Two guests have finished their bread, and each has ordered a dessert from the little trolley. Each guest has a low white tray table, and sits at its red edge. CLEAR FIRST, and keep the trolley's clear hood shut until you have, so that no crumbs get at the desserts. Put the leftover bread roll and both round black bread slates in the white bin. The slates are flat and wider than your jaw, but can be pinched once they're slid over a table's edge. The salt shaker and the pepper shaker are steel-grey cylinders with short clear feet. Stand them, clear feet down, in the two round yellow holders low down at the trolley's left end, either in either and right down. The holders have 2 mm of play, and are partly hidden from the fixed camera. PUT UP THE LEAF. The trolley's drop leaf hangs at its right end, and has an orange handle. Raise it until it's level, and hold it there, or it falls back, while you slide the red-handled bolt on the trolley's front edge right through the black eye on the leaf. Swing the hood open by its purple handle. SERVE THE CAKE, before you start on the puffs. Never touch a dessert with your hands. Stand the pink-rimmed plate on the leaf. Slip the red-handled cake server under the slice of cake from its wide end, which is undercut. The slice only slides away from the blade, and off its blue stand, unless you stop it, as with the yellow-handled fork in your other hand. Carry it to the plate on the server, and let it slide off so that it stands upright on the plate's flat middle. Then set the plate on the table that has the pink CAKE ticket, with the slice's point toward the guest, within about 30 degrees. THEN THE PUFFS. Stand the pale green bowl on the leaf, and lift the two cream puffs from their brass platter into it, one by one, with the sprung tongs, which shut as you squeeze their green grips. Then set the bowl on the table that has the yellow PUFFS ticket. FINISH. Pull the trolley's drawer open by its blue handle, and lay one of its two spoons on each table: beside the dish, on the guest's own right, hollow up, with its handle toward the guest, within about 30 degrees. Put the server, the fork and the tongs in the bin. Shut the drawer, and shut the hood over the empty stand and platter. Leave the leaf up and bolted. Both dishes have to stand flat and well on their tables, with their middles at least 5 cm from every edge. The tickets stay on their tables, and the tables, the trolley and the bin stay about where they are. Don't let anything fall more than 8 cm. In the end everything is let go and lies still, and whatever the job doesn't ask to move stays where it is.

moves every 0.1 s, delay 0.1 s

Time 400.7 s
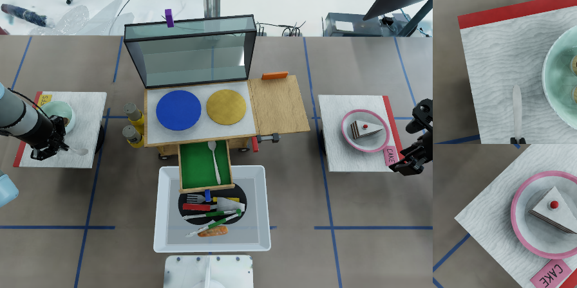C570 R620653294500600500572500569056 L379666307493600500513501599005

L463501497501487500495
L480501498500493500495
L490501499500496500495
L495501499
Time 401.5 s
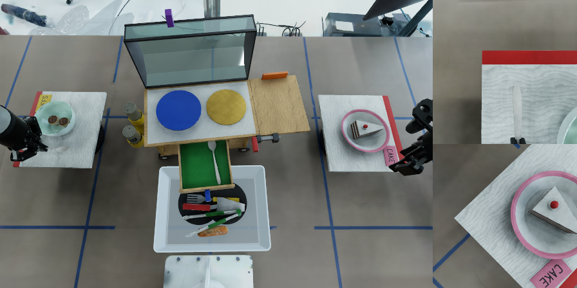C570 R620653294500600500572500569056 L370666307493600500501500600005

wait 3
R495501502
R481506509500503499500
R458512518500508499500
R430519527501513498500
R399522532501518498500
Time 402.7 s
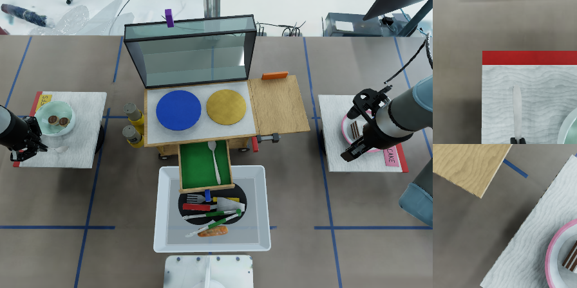C570 R590659303502600501583498555056 L370666307493600500501500600005

R386504504502517501500
R372498496503518501500
R369492488503519502500
R396492488502515501500
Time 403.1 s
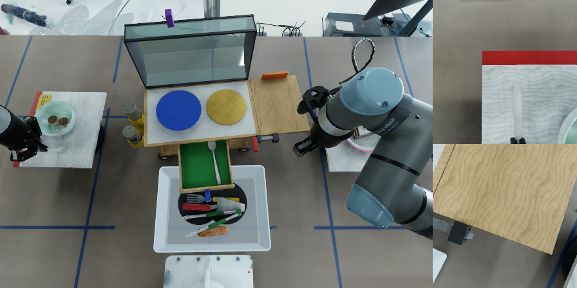C570 R556660305502600503592497540056 L370666307493600500501500600005

R395487484502515502500
R407485482502513502500
R424486484502511502500
R446490487501508501500
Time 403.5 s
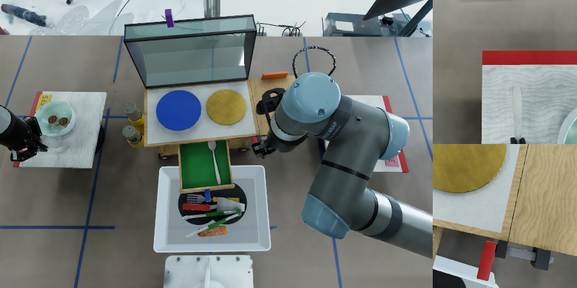C570 R535658302501600505595498530056 L370666307493600500501500600005

R467493492501505501500
R482497495
R491499497
R496500499
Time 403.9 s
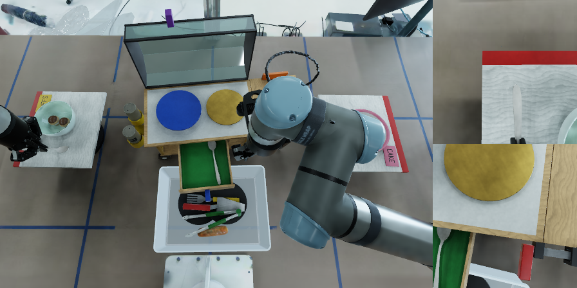C570 R524656299500600506597499525056 L370666307493600500501500600005

R498500499
hold
hold
hold
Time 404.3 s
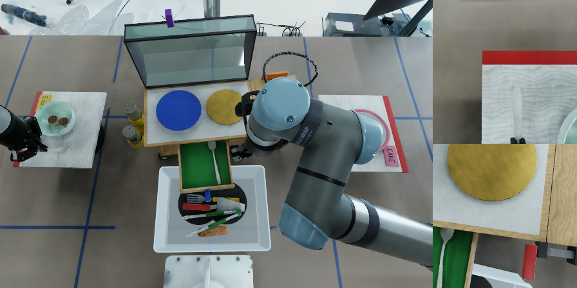C570 R523656299500600506597499524056 L370666307493600500501500600005

hold
R484503502500501500500
R448509505500504501500
R412512506501506501500
R402511505501507502500
R420508504501506502500
R446504502501504501500
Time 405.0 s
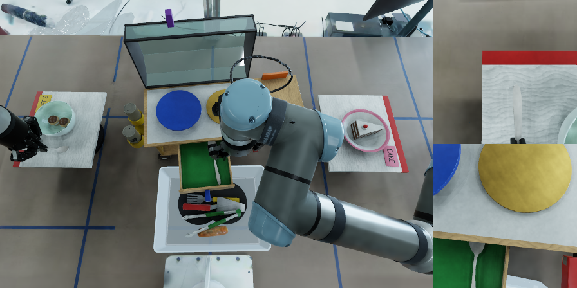C570 R505659301499600507598499520056 L370666307493600500501500600005

R470502501
R485501500
R493500500
R497500500
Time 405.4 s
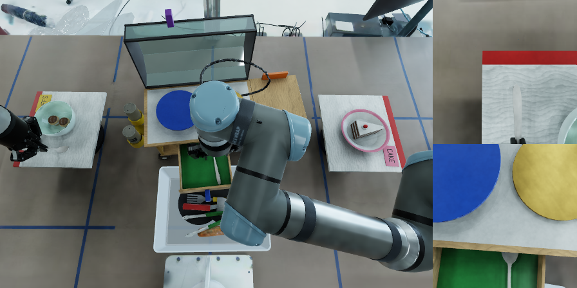C570 R497659301499600507598500518056 L370666307493600500501500600005

hold
hold
hold
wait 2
R500505500499500500464
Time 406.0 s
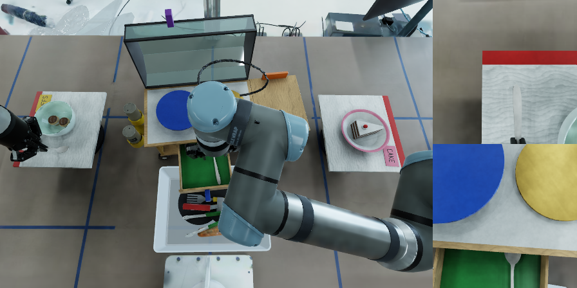C570 R497659301499600507598500518056 L370666307493600500501500600005

R500511500499500500464
R500516500499500500464
R500520500
R500521499500500500475 L500506500
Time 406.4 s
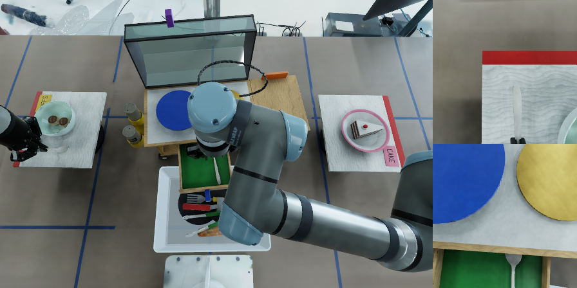C570 R497661301499600507598500518037 L370666307493600500501500600005

R500521499500500500491 L500511500
R500520499 L500517500
R500520500 L499522500
R500519500 L499524500
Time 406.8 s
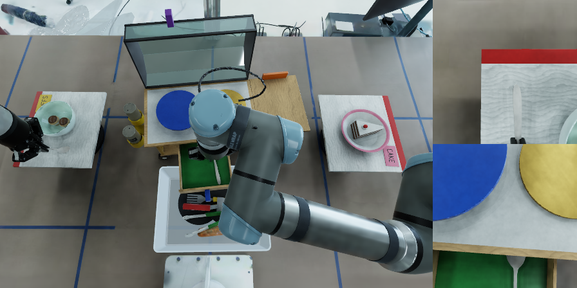C570 R496665301499600507598500518020 L370668307493600500501500600005

R501519500 L499525500
R501514500 L500520500
R501510500 L500514500
R501506500500500500480 L500508500500500500514
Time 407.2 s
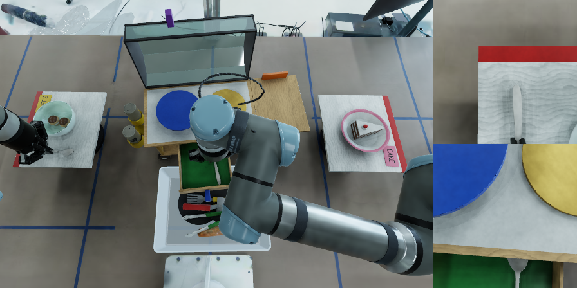C570 R496669301499600507598500518020 L370673307493600500501500600005

R501504500500500500480 L500505500500500500514
R501503500500500500480 L500503500500500500514
R501502500 L500502500500500500514
R501501500500500499491 L500501500500500500506
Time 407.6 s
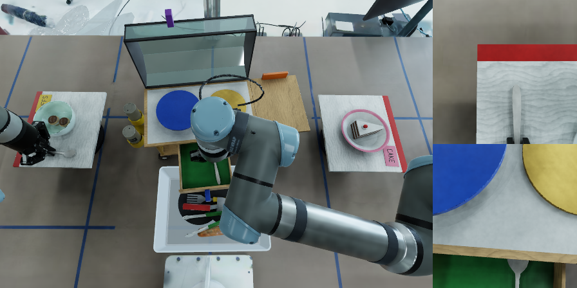C570 R496670301498600507598500518007 L370675307493600500501500600016

R501501500500500499495
R501501499500500499495
R501501499500500499495
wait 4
R501495500493500498495 L500493500
R500489500486500497495 L500487500
R500489500486500497495 L500487500
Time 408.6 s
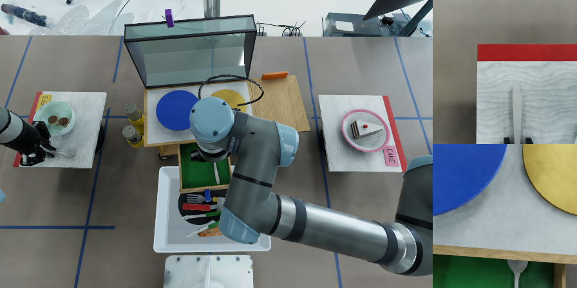C570 R496670301499600506598500518005 L370675307493600500501500600019

R500486502485500498495 L500484500
R499485503487500498495 L500482500
R499486502488500498495 L499479500
R499487500489500499495 L499477500
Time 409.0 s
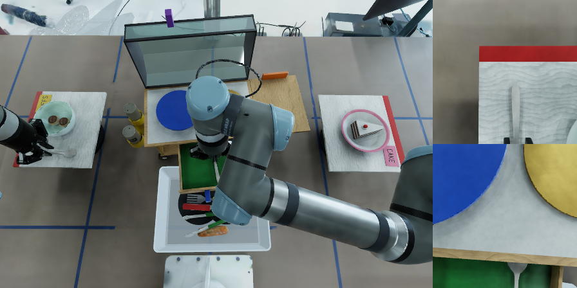C570 R497668301502600493598499518005 L370671307493600500501500600019

R499489500492500499495 L499481500
R500490494495500500495 L499481500
R500491490 L499481500
R500492490 L499484500
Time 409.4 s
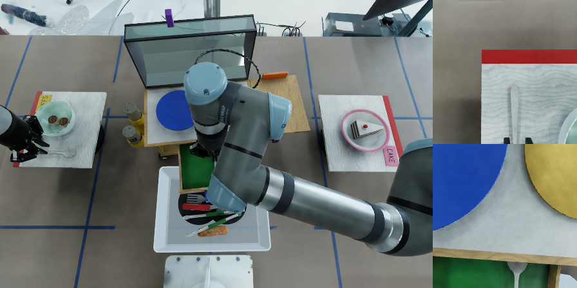C570 R497666300503599486598500518005 L370666307493600500501500600019

R500491488 L500484500
R501492486 L500484500
R501492487 L500484500
R501491488 L500488500
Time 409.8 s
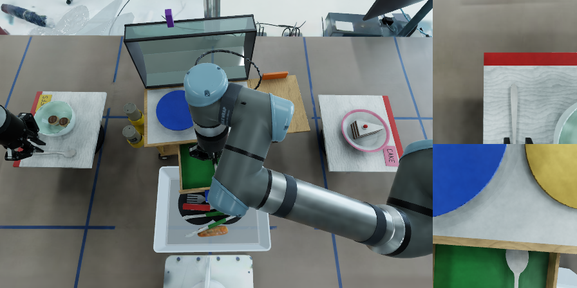C570 R497664297503599485598500518005 L370662307493600500501500600019

R501489490 L500492500
R500489491 L500495500
R500489493 L500497501
R500489494
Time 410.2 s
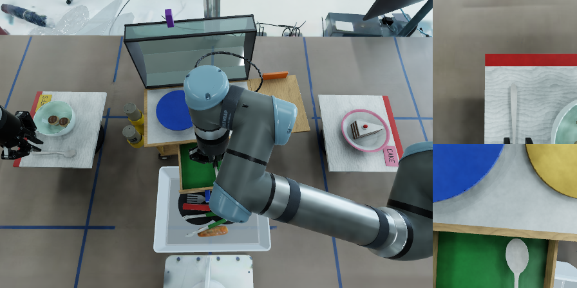C570 R497663295503599485598500518005 L370660307493600500501500600019

R500489495
R500489496
R500490496
R499490497
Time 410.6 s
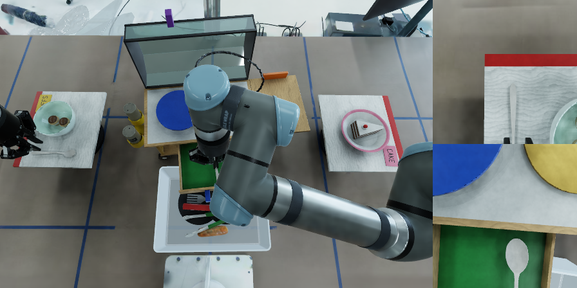C570 R498661294503599485598500518005 L370660307493600500501500600019

R499490497
R498491497
R498492497
R498492498
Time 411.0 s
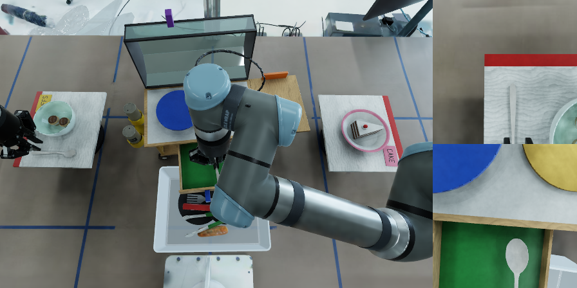C570 R498659293503599485598500518005 L370660307493600500501500600019

R498493498
R498493498
R499493498
R499493498
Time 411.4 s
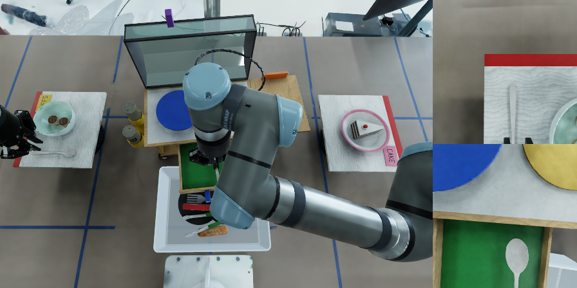C570 R498658293503599485598500518005 L370660307493600500501500600019

R499493498
R499493498
R498493498
R498493498
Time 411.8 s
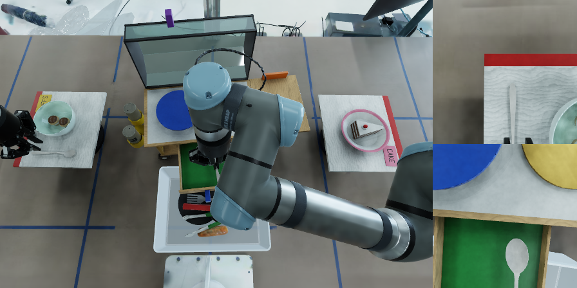C570 R498657292503599485598500518005 L370660307493600500501500600019

R498493498
R498493498
R498494499
R498495499
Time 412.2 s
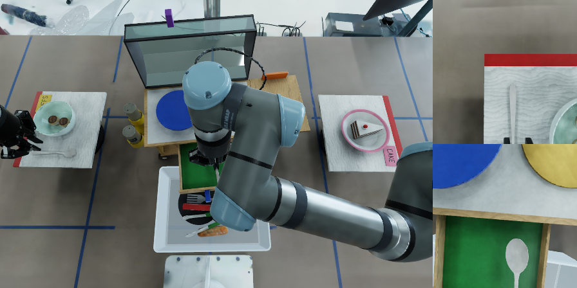C570 R498656292503599485598500518005 L370660307493600500501500600019

R498496499
R499496499
R499496500
R499497500
R499498500
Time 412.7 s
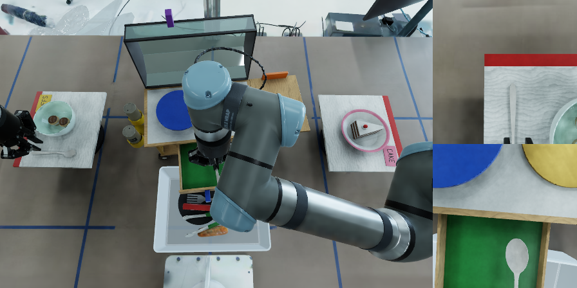C570 R498656292503599485598500518005 L370660307493600500501500600019

hold
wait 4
R504500504
R515498513500496500495
R532495527500492500495
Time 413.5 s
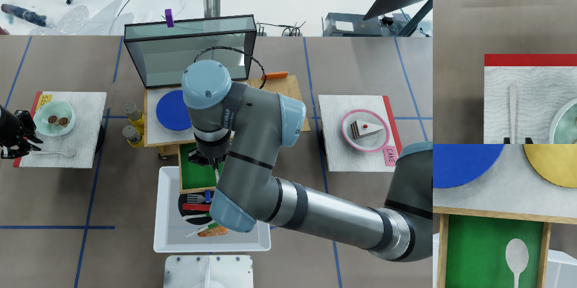C570 R498655292502599486598500518005 L370660307493600500501500600019

R553492542499487501495
R572488555499482502495
R588483563499478503495
R599479567500476504495
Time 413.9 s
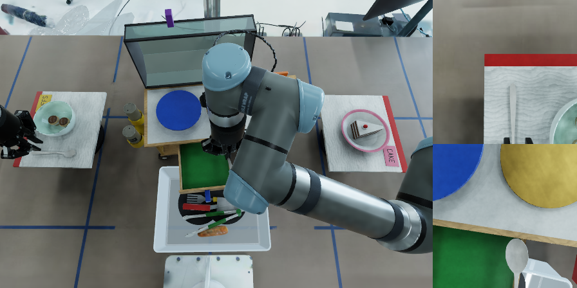C570 R511653302503599485595501530005 L370660307493600500501500600019

R604475566500475504495
R603473561501475504495
R596473553501477504495
R583475543501480504495
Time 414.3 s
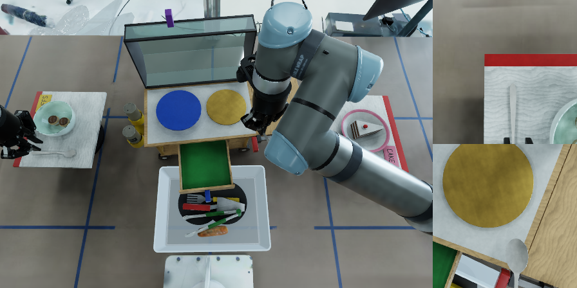C570 R532648316503599486588504547005 L370660307493600500501500600019

R563481531501485503495
R542487520501490502495
R525493511500494502495
R513496506500497501495
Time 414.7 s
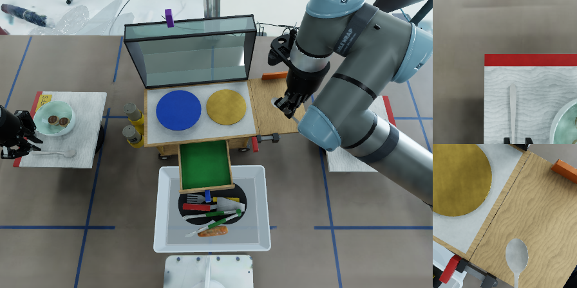C570 R548643324502599487581506559005 L370660307493600500501500600019

R507498503
R504499501
R502500500
hold
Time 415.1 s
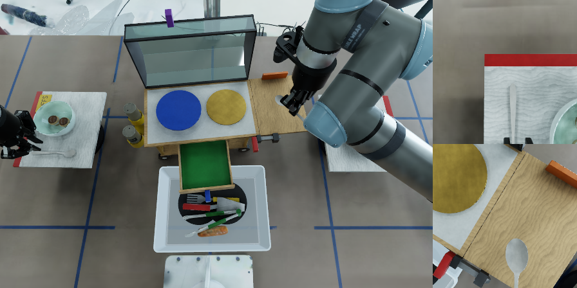C570 R550642325502599487580507560005 L370660307493600500501500600019

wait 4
R502501502500499500495
R508505507500496501495
R519511515501491502495
R532518524501485503495
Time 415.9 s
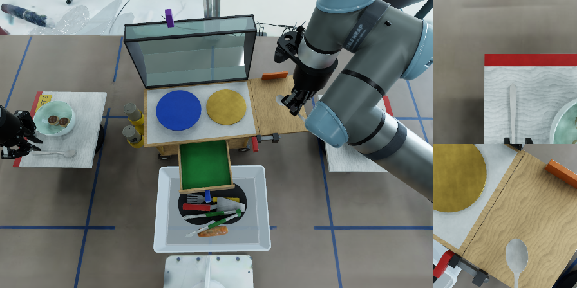C570 R551643326501599487579507561005 L370660307493600500501500600019

R546524532502479504495
R559530538503473505495
R572534542504468506495
R583536544505465506495
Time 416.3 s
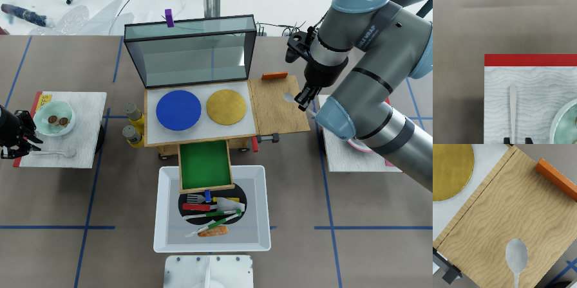C570 R561648333500599489568508573005 L370660307493600500501500600019

R591537544506462506495
R597537541506461506495
R599535536507462506495
R598533530507463505495
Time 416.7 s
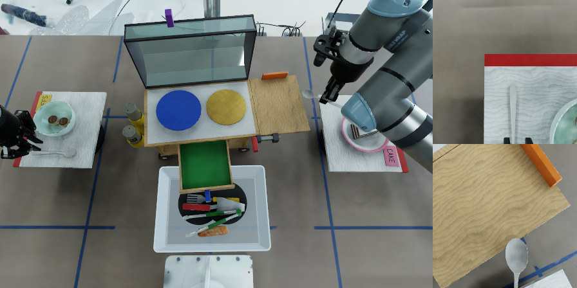C570 R582656343498600493542507590005 L370660307493600500501500600019

R593529524507466505495
R583525518507470504495
R569520513506475503495
R552514508504481502495
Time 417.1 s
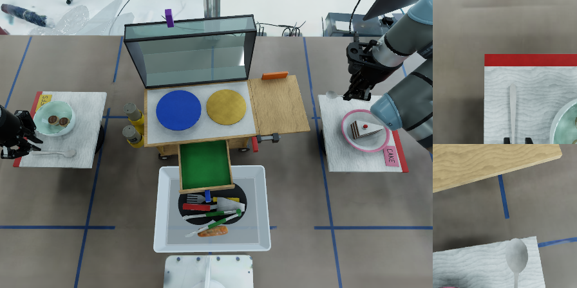C570 R604663349495600498515503599005 L370660307493600500501500600019

R534509505503488501495
R520506502501493501495
R511503501501496500495
R505502501
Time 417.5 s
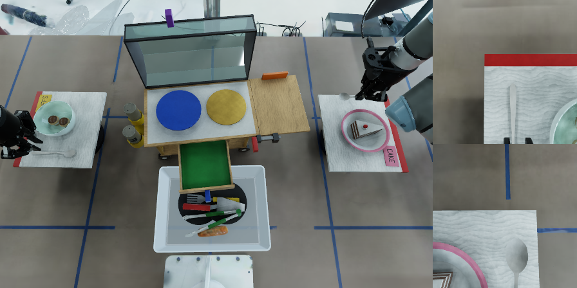C570 R614666351493600500502500600005 L370660307493600500501500600019

R503501501
hold
hold
hold
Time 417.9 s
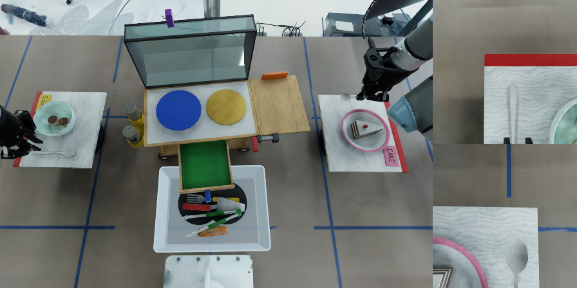C570 R614666351493600500501500600005 L370660307493600500501500600019

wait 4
L506501500500503500500
L524504502499509500500
L551508503497518500500
L585512502495529499500
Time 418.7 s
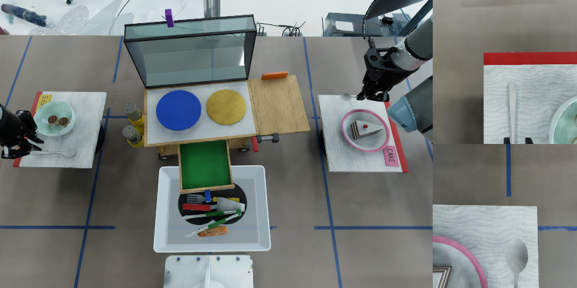C570 R615666351494600500501500600005 L371660307493600500504500600019

L618515497493539498500
L601512496494533498500
L624510487493540497500
L644506475493546496500
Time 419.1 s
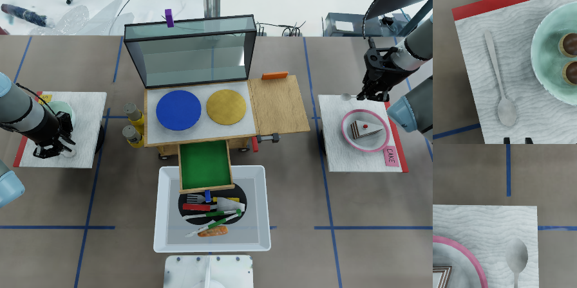C570 R615666351494600500501500600005 L394663307494600497530504595019

L619504477494538496500
L641498463493545495500
L604497469495533496500
L625491454494540494500
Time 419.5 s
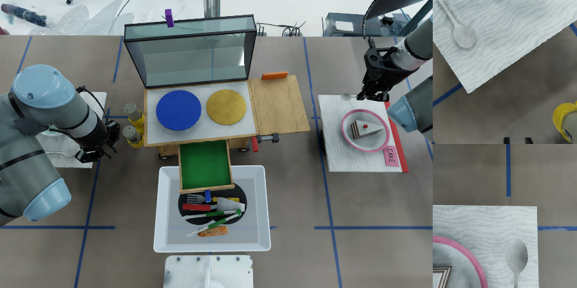C570 R614666351494600500501500600005 L425664302496600494560508579019

L594492463496530495500
L615484448494537494500
L627475435494542493500
L604478445495535494500
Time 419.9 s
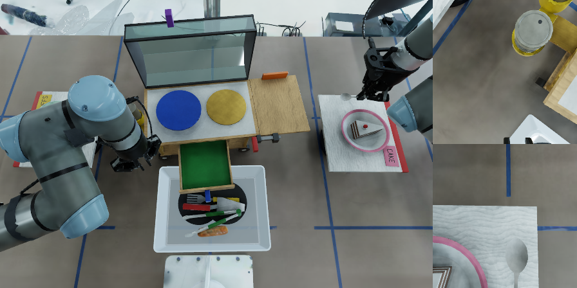C570 R614666351494600500501500600005 L451662292498599490581507558019

L608471436495537493500
L600467435495535492500
L591466436495533493500
L573470447496527494500
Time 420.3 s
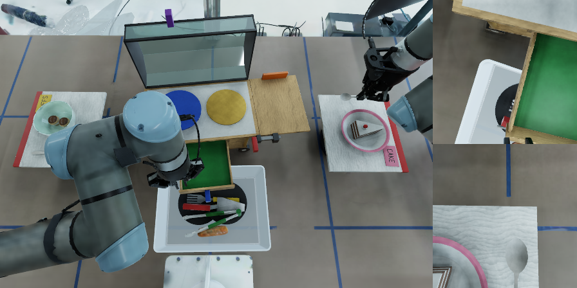C570 R614666351494600500501500600005 L478655277500599486595504530019

L549479463497518496500
L529487477498511497500
L515494487499506499500
L507497493
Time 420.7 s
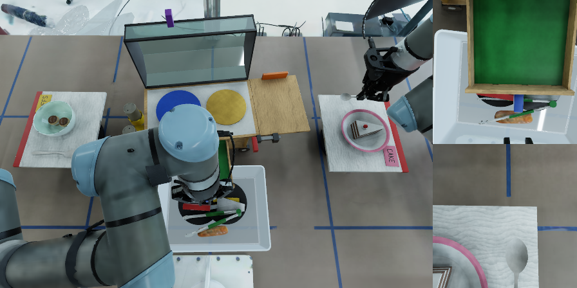C570 R614666351494600500501500600005 L491649267502599483599500512019

L504499497
L502500498
hold
hold
